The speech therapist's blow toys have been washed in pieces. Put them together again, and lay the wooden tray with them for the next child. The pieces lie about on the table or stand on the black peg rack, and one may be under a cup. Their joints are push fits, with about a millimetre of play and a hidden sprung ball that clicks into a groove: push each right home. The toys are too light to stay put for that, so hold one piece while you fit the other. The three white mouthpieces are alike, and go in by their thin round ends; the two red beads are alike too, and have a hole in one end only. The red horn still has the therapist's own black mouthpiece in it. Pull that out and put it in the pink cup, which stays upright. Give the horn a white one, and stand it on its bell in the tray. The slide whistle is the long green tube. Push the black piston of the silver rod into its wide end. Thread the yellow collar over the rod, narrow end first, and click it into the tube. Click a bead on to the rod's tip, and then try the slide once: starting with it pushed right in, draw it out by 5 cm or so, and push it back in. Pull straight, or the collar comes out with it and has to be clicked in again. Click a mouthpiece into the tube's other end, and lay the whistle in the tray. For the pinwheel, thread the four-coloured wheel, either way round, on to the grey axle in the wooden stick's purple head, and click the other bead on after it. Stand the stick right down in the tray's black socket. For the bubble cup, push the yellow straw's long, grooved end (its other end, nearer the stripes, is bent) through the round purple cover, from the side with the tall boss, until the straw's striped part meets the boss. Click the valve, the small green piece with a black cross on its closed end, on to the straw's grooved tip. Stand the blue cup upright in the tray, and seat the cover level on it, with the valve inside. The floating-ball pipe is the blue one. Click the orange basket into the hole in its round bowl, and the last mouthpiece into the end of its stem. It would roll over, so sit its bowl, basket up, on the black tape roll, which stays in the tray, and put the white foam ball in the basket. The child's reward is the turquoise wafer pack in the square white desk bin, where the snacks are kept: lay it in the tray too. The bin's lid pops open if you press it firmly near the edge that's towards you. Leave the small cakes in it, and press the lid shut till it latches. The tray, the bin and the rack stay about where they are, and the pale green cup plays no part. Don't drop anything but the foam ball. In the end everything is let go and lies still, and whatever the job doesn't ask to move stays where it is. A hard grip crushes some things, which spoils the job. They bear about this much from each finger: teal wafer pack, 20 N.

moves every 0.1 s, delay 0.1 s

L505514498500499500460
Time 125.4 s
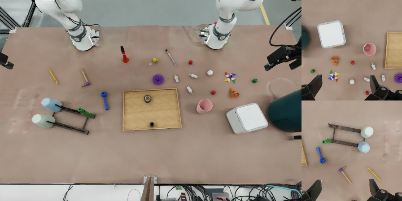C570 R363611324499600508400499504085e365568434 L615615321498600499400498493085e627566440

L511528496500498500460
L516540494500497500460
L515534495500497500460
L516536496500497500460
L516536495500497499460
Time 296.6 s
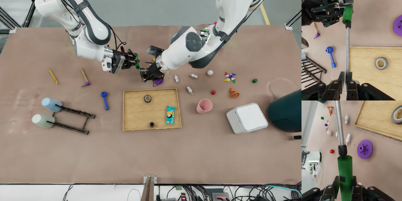C570 R479691385577561518450575458024e380568441 L490672342448585505585552504007e611581412

L501503501
L501502500
hold
hold
hold
hold
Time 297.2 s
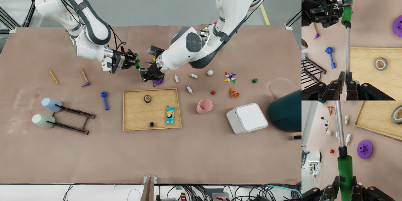C570 R479691385577561518450575458024e380568441 L490673342448585505585552504007e611581412

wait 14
L499499500
L498498500
L498498500
L498498500
L498498500
L498498500
L498498500
L498498500
L498498500
L498499500
hold
hold
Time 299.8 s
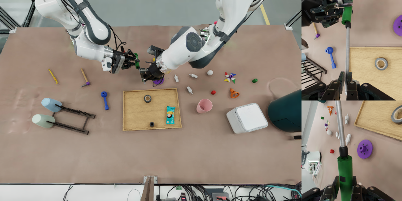C570 R479691385577561518450575458024e380568441 L490673342447585504585553504007e611581412

hold
L499501501
L499501503
L498503505
L497504508
L497504508
L497505510
L497507512
R501499498 L498508513
R501499498 L498509515
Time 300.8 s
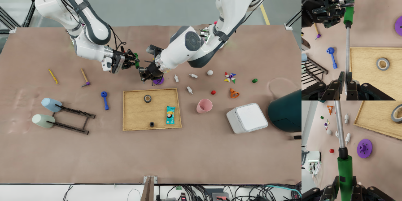C570 R479692385577562518449575458024e380568441 L489672343447585504585553503007e611581412

R501498498 L498511518
R501498497 L498511519
R501498497 L498512521
R502497496 L498512522
R502496495 L498512523
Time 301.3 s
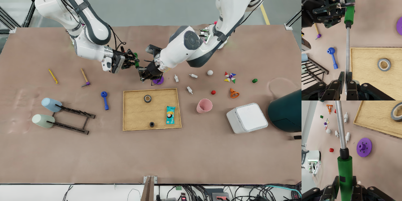C570 R478693386576562519449575458024e380568441 L488673344446584503584554502007e611581412

R503495494 L498512525
R504494494 L498512527
R504494493 L500500500500500500494
R505493492 L500500500
R505493492
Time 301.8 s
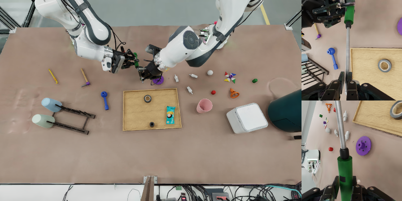C570 R478693387576562519449575458024e380568441 L487674344446584502584554502007e610580412

R505493494
R505494495 L500502503
R505494496 L500502504
R505494496 L502499500
R505494496 L504496497
R505495496 L506493493500501499494
R505495497 L508491490
R503497498 L507493492
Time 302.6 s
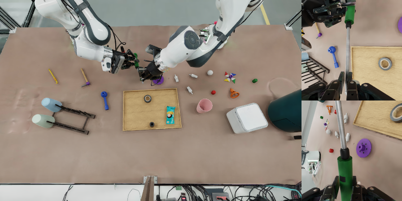C570 R478692385577562518449575458024e380568441 L488672343446584502584554503007e611581412

R502499500 L507495494
L506498496
R500502502 L506499496
R499502502 L506500496
R499502502 L506500496
R499502502 L506500496
R499502502 L506500496
R499502502 L506500496
R499502502 L506500496
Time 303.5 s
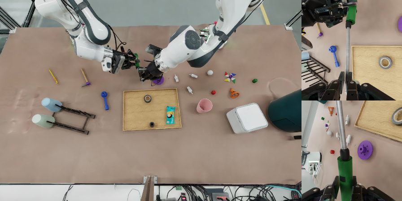C570 R479691384577561518450575457024e380568441 L488671342446584503584554503007e611581412

R499502502 L505499496
R499502502 L504499497
R499502502 L502499498
R499502502
R499502502
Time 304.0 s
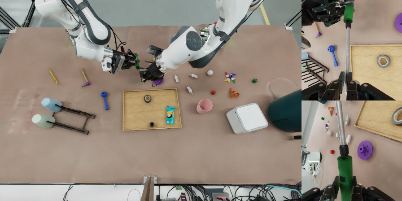C570 R479691384577561518450575457024e380568441 L489671341446584503584554502007e611581412

R499502502
R499502502
R500502502
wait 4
L500500502
L500500503
L499500504
L499501505
L499501506
L498502507
L498502507
L499502506
L499502506
L499502505
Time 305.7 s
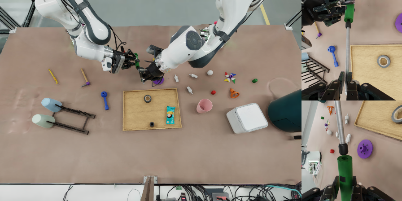C570 R479692385577561518450575458024e380568441 L489671341446584503584554501007e611581412

L499502505
L499502505
L499502505
L499502505
L500502505
L500501504
L501500502
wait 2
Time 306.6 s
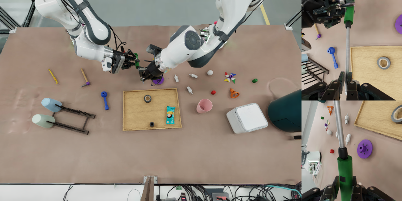C570 R479692385577561518450575458024e380568441 L488671342447584503585553501007e611580412

hold
hold
hold
hold
hold
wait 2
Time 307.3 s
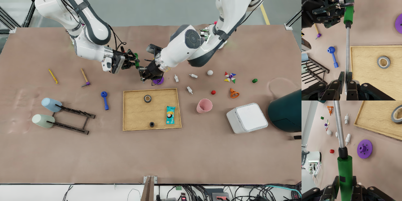C570 R479692385577561518450575458024e380568441 L489671343447585502585553501007e611580413

hold
hold
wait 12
L499499501
L498499502
L498498502
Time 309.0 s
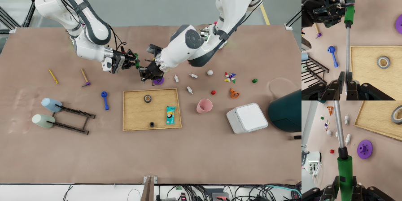C570 R479692385577561518450575458024e380568441 L489671343446584502584554502007e611580413

L499499501
L499499501
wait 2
L499500502
L498500503
L498501506
L497503509
L497503509
L496504511
R499498499 L496505513
R499498498 L495505514
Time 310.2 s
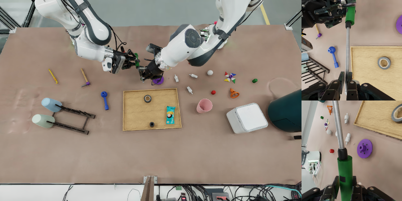C570 R479692385577562518449575458024e380568441 L488671343446584502584554501007e611580413

R499497498 L495506516
R499497498 L494507519
R500496498 L493507520
R500496497 L493508522
R500495496 L492509523
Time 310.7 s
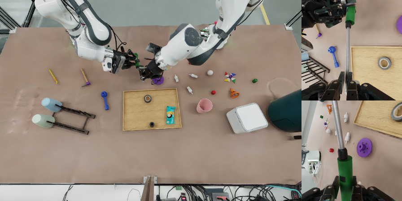C570 R479693386576562519449575458024e380568441 L488672344446584500584554501007e611579414

R500494495 L492509523503500499494e499500500
R501494494 L491509525503501499494
R501493493 L490510526503501499494
R501492491 L500500500500500500494
R501492490 L500500500
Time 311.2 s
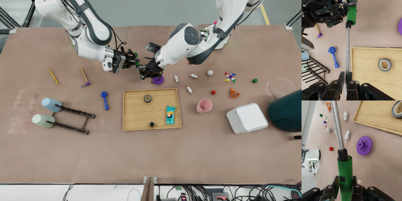C570 R479694387576562520449575458024e380568441 L488672345445584500584555502007e611579414

R501492490
R501493492 L499501502
R500494493 L498502503
R500494494 L497502504
R500494494 L497499501
R500494494 L497496498
R500494494 L497494495499502499494
R500494494 L496491493499502498494
